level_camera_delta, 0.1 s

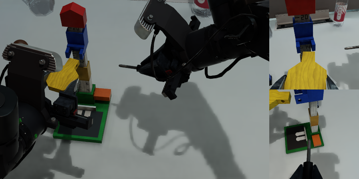R 21 463 430, -73 63 25, 34 1 94, 11. L -120 455 390, 31 26 91, 95 1 -33, 45. Camera 623, 0 77 63, 100 0 0

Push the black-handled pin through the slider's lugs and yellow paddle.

R468484511505477515489 L500500500500500500455
